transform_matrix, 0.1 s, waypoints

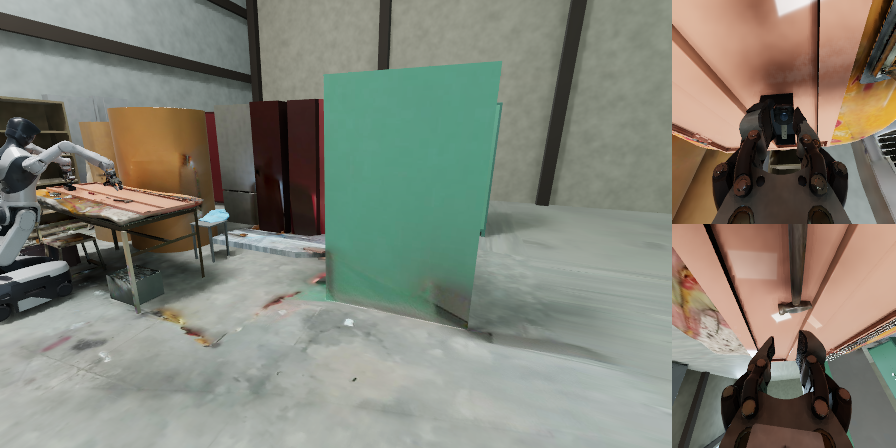R 446 -599 136, 10 -30 -95, 99 3 10, 31. L 517 348 123, 8 16 -98, -93 35 -2, 24. Camera -1482 -3700 657, 88 39 -28, 40 -92 0
right matrix: 0.006 0.995 0.102 0.446 0.953 0.026 -0.302 -0.599 -0.303 0.099 -0.948 0.136; gripper: 0.031
left matrix: -0.346 -0.935 0.079 0.517 -0.921 0.355 0.159 0.348 -0.177 -0.018 -0.984 0.123; gripper: 0.024

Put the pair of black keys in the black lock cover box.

right matrix: -0.004 0.995 0.097 0.446 0.952 0.033 -0.305 -0.599 -0.307 0.092 -0.947 0.136; gripper: 0.032
left matrix: -0.330 -0.941 0.077 0.533 -0.925 0.338 0.170 0.381 -0.186 -0.015 -0.982 0.121; gripper: 0.000
